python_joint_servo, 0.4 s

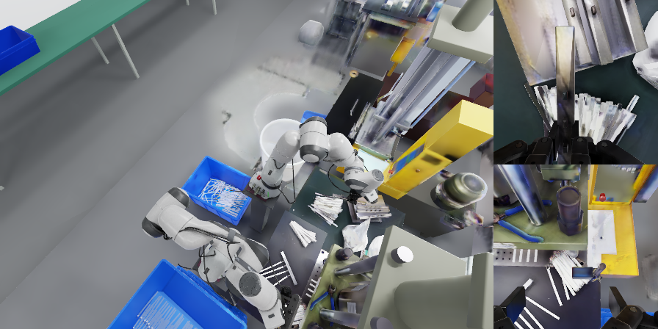R joints -3 -64 -7 -162 -3 126 -9, 348 -333 461, 48 0 -88, 2 -100 1, 88. L joints 3 10 14 -136 -2 144 3, 475 433 170, -3 0 -100, 26 -97 -1, 16. Camera 191 -369 1555, -26 43 -87, 86 51 0
right.servo_j([-0.058, -1.123, -0.125, -2.831, -0.050, 2.205, -0.159])
right.gripper.move(0.088)
left.servo_j([0.053, 0.176, 0.243, -2.370, -0.042, 2.507, 0.054])
left.gripper.move(0.016)

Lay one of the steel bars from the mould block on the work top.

left.servo_j([-0.002, -0.007, 0.197, -2.607, 0.011, 2.599, 0.074])
left.gripper.move(0.000)
